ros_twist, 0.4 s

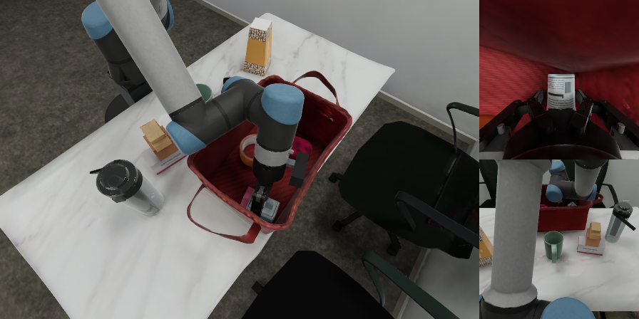R 705 -71 44, 21 -36 -91, 31 -86 41, 73. Camera 770 -222 603, -31 33 -89, 74 67 -1

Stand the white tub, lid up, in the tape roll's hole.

twist: {linear: {x: -0.001, y: 0.000, z: 0.000}, angular: {x: 0.00, y: 0.00, z: 0.00}}
gripper: {position: 0.069}
